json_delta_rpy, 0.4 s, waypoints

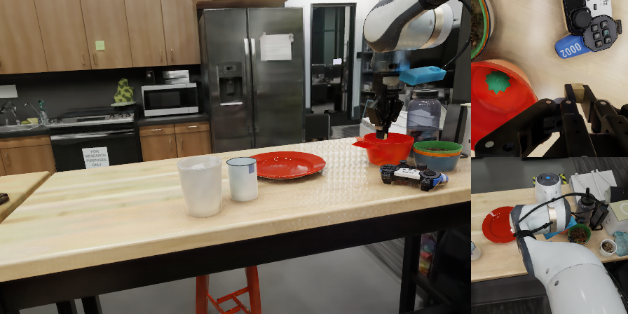R 486 -193 116, 7 -2 -100, 4 100 -1, 14. Camera 3 605 314, 80 -53 -27, -57 -82 -7

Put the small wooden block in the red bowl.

{"arm": {"position": {"x": 57.5, "y": -88.3, "z": -5.3}, "rotation": {"roll": 2.5, "pitch": -2.8, "yaw": -3.0}, "grip": 0.00}}
